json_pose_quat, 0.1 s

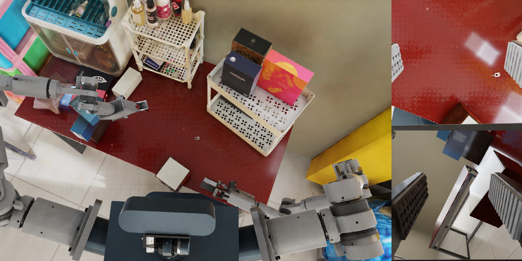R 172 -76 123, 38 93 1, 41 -16 -90, 54. L 416 198 220, 34 -24 -91, 24 -91 33, 81. Camera -40 -48 1334, 33 1 -94, 4 -100 0
{"right": {"position": [0.172, -0.076, 0.123], "rotation": [0.648, -0.703, -0.025, -0.291], "gripper": 0.054}, "left": {"position": [0.416, 0.198, 0.220], "rotation": [0.148, 0.966, 0.148, 0.153], "gripper": 0.081}}

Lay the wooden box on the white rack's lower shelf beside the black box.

{"right": {"position": [0.146, -0.031, 0.097], "rotation": [0.662, -0.708, 0.108, -0.219], "gripper": 0.056}}
